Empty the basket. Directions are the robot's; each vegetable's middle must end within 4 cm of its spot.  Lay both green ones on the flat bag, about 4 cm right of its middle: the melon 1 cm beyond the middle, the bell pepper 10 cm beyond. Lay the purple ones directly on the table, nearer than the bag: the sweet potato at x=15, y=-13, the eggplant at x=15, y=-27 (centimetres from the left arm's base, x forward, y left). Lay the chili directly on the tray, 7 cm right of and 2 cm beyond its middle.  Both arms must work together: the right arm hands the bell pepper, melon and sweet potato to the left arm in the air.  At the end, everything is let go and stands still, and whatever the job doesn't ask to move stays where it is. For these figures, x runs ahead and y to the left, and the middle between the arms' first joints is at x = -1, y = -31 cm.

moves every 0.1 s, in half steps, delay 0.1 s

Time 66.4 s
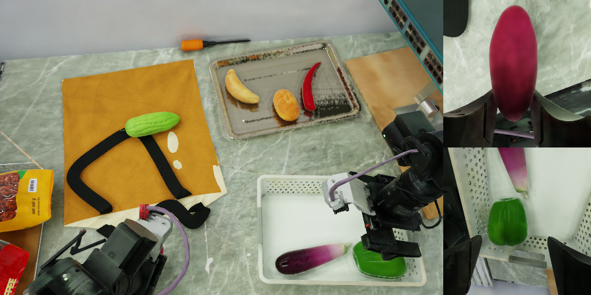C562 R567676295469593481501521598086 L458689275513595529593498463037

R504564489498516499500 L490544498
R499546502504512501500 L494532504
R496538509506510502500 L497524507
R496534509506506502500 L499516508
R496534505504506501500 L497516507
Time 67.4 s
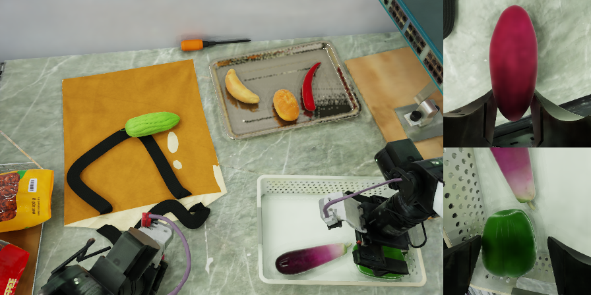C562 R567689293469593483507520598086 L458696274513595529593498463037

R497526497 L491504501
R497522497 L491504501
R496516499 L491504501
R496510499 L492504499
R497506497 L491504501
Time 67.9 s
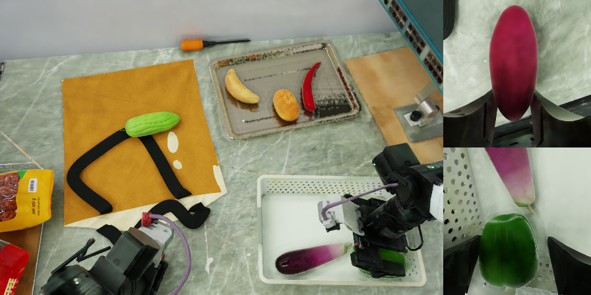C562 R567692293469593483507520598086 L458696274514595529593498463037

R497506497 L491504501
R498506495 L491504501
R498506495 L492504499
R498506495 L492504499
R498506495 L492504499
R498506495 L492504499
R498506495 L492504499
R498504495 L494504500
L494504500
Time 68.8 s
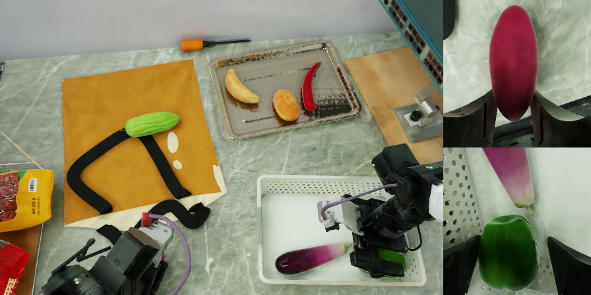C562 R568693293469593483508521597086 L458696274513595529593499463037

L494502500
L496502500
L496502500
L496502500
L496502500
L496502500
L496502500
L496502500
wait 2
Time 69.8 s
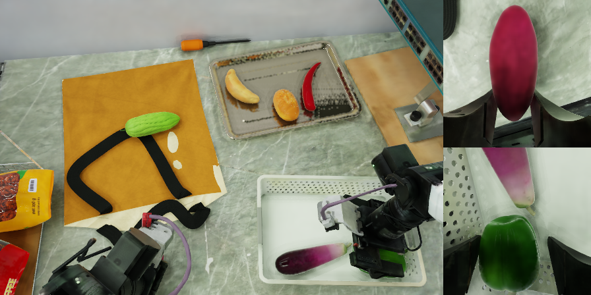C562 R567693292469593483509521597086 L457697274512595529592500462037

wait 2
R498500499500500500460 L500498500500500500526
R500500500500500500460 L500496500500500500526
R500500500500500500460 L500490500500500500524
R500500500500500500460 L500486500
R500500500500498500460 L501466498
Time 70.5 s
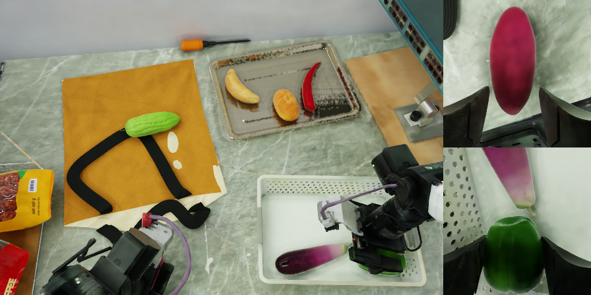C562 R567693292468593482509521597068 L457697274512595529592500462062

R500500500500500500460 L501446496
R499478502 L508424501501500496500
R499454504 L517414506504498495500
R495412507 L524416509502494490500
R492374514 L531422508497492484500
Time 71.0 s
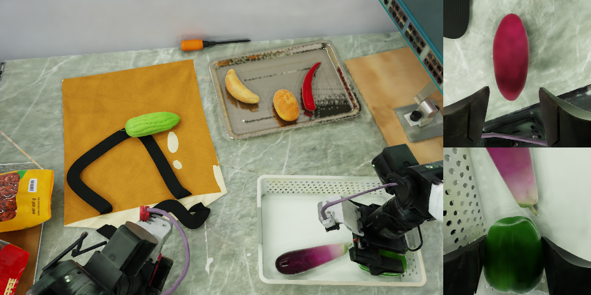C562 R567690292469593481509523597068 L459687276513594532593500462062

R490354515507510503490 L542426514497486473500
R490350503505522504490 L553428518497482463500
R488368493503540508490 L562434523494476453500
R485380494502556511490 L570436529495474445500
R473396505502564518490 L579436534497474439500
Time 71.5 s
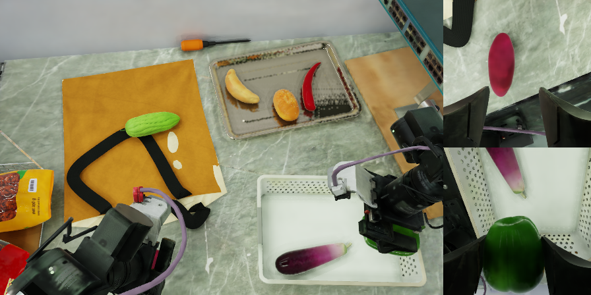C562 R564666297463593493521516596068 L465677281524591534595485472062

R464402516504570523490 L589432542501474434500
R454412532504572529490 L593426548505474431508
R445418543505574532490 L595422553505472429508
R434424556505572538490 L595420555506472427511
R425428568507570543490 L593420554506474427505
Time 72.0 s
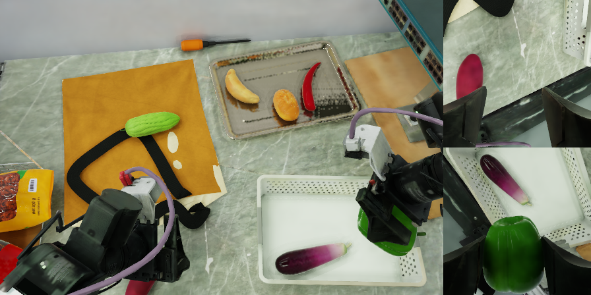C562 R557653300452587508556524579068 L476670288545579542589456487071

R417430573507566550490 L587424552506474427508
R413428578508562552490 L584430549504474429505
R409428581506560558490 L579428551503474430508
R409430581504556562490 L576420554505476429505
R407438582499552564490 L568416558505478431507
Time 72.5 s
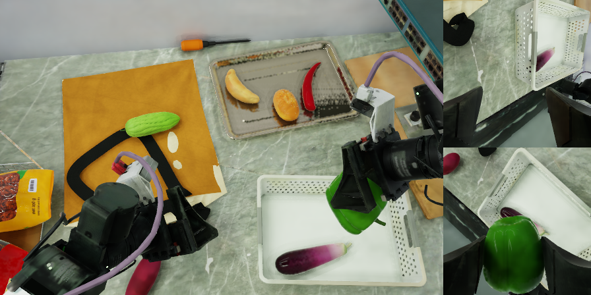C562 R545647309439575525573541555068 L487663296559561553572431499081

R406438584498548568490 L559414559507478432500
R405438588497542570490 L544412559507480432500
R404442590496536573490 L533410560508480433500
R403446592493530574490 L514410563508480433500
R401450591491526576490 L503408565510480433500
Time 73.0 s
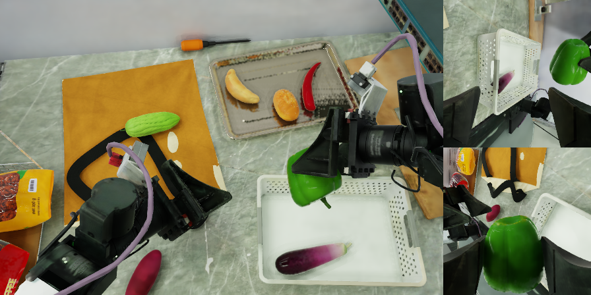C562 R530645320425555536565571528068 L493655307566539564545411508087

R401452591490522577490 L490408565510480433500
R402448589489518579490 L484408565512482436500
R405444588489510579490 L479414561512486440500
R405440586489506579490 L476420557514490447500
R407436582495502571490 L477436549513496460500
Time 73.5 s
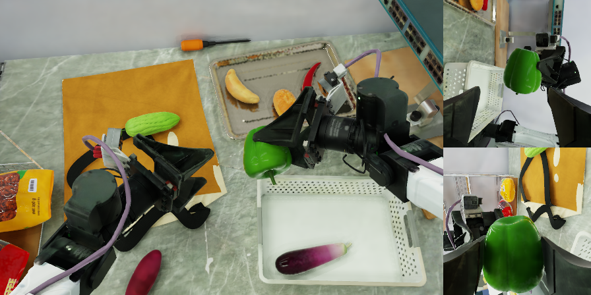C562 R511650336412530537532595499068 L488647323561516578511401512087

R408436574499500564490 L480448542512502468500
R420428564509500550490 L487466529510506478500
R432414562519502539490 L492476521513508483500
R459404546527504530490 L502472507513510488500
R478410535528506521490 L506466500512510490500
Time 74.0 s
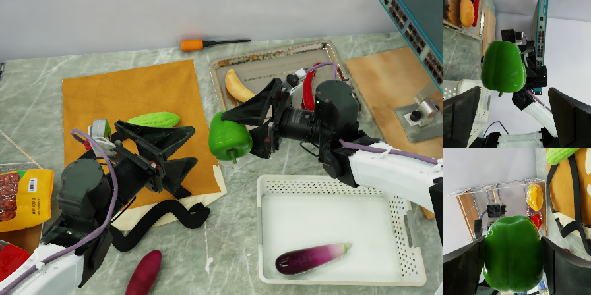C562 R498654344407515534511598486068 L483647330559510580502401512087

R491426524526506516490 L509464493512510492500
R494438521523506513490 L509468493510510491500
R494442521524506511490 L509470493509508493500
R494444521522506510490 L507472494507508492500
R494444521522506510490 L507476494507506494500
